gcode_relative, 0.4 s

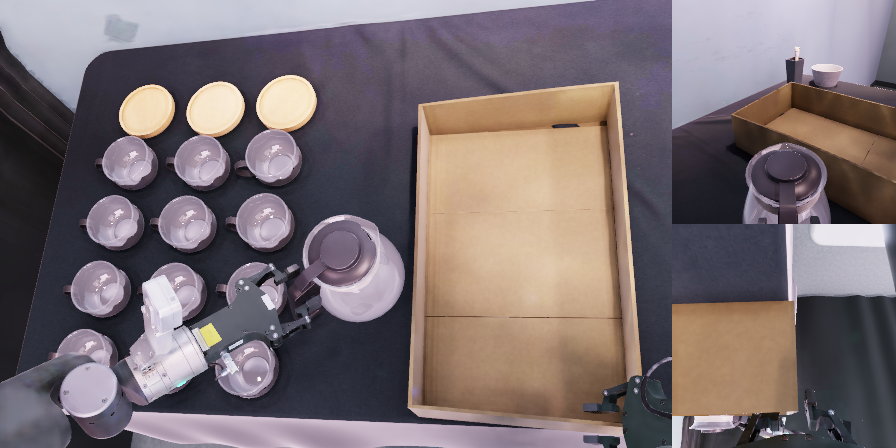R 247 -72 84, -1 71 -70, -100 -2 0, 24. L 364 272 103, 63 -70 -33, -74 -67 0, 42. Camera 160 -1 875, 34 28 -90, 13 -96 -25

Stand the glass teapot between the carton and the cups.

T1 G91 G1 X-0.2 Y-12.4 Z39.8 A-0.1 B0.0 C0.1 S23.7
T2 G91 G1 X-41.3 Y23.3 Z46.2 A0.0 B0.0 C0.0 S42.0
